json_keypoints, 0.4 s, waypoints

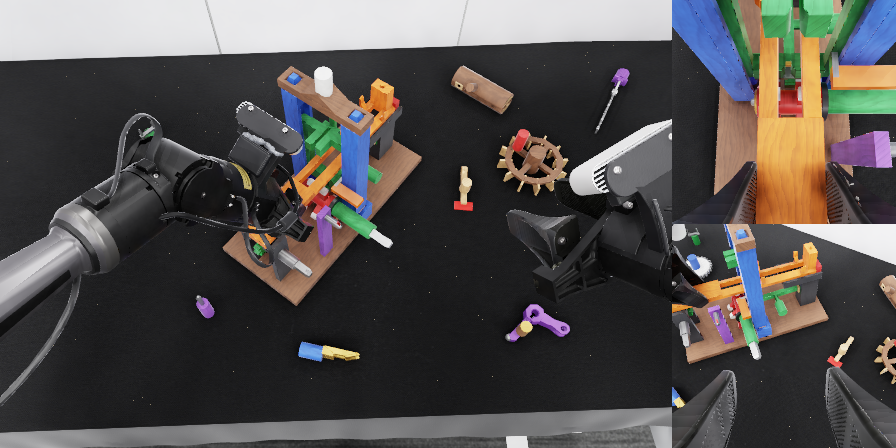R 224 -177 296, 67 41 -61, 51 -86 -2, 48. L 343 61 119, 37 -33 -87, -65 -76 0, 36. Camera 2 -3 704, 47 0 -88, -4 -100 -2
{"right": {"points": [142.8, -226.5, 369.0, 206.5, -147.7, 296.3, 241.0, -205.8, 295.1]}, "left": {"points": [297.5, 100.0, 223.1, 324.4, 39.8, 119.1, 360.6, 82.0, 118.9]}}

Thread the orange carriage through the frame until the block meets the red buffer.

{"right": {"points": [142.9, -226.5, 369.1, 206.5, -147.7, 296.3, 241.1, -206.0, 295.0]}, "left": {"points": [296.3, 101.2, 230.0, 335.8, 53.7, 126.6, 348.8, 68.9, 126.5]}}
